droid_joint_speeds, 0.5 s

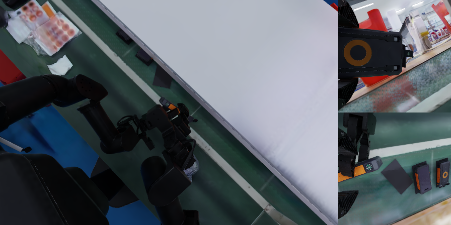R joints -11 -23 49 -136 57 68 72, 360 0 248, 37 47 -80, 93 -22 31, 62. L joints -39 16 -119 -89 -8 87 55, 392 13 141, 95 -31 -3, 11 44 -89, 85. Camera 278 -67 944, 10 10 -99, 70 -71 0

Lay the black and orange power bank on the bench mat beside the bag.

[0.83, -0.54, -0.64, 0.28, -0.84, -1.59, -1.52, 0.00, -0.55, 0.42, 0.03, -0.98, 0.27, -0.36, -0.86, 0.59]
